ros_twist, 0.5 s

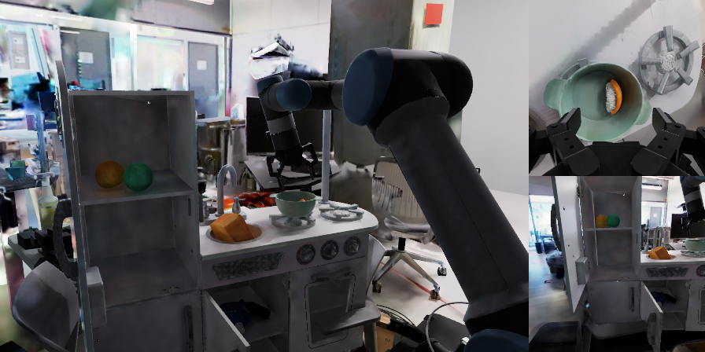R 738 -213 390, -17 -23 -96, -60 -75 29, 81. Camera -11 604 642, 72 -66 -21, -68 -74 0

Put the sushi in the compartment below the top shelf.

twist: {linear: {x: -0.006, y: -0.004, z: -0.044}, angular: {x: 0.01, y: 0.03, z: -0.06}}
gripper: {position: 0.038}
